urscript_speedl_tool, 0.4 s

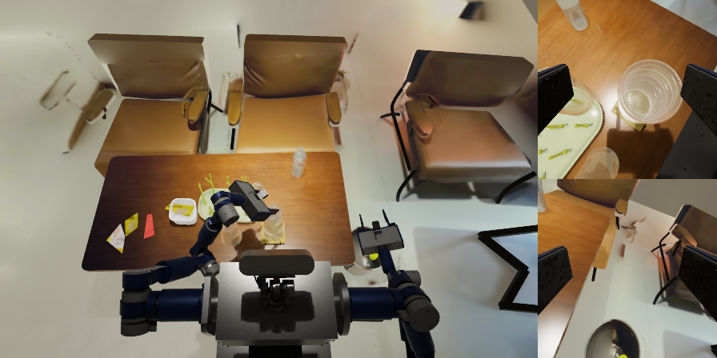R 419 1242 532, 3 38 93, 95 -31 10, 86. L -10 1133 542, 49 81 33, 57 -1 -82, 85. Camera 1414, -1 87 50, 100 1 0

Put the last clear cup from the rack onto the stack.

speedl(in_tool([0.000, 0.000, 0.000, 0.00, 0.00, 0.00]), a=5) # right
rq_move(0) # right
speedl(in_tool([-0.070, -0.199, 0.062, 0.08, -0.01, -0.09]), a=5) # left
rq_move(1) # left
